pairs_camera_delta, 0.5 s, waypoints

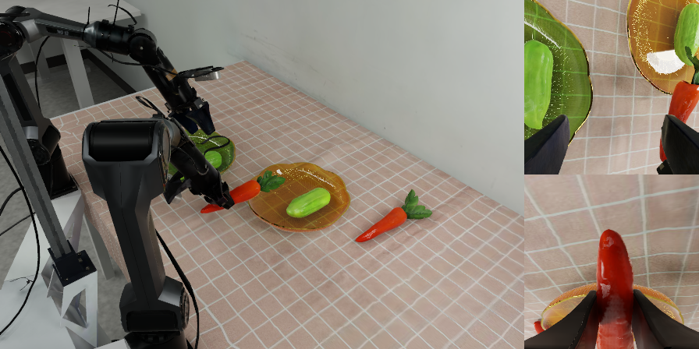R -82 55 958, 44 55 71, -44 -56 70, 23. L -145 -108 1016, 47 76 46, 61 10 -79, 70. Camera 723, 0 -79 -62

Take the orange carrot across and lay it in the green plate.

R: position x=-69 y=-68 z=+63 rotation rx=+4.3 ry=-16.1 rz=-19.1 grip=-23 | L: position x=-2 y=+7 z=+3 rotation rx=-0.9 ry=-1.7 rz=+1.1 grip=+1
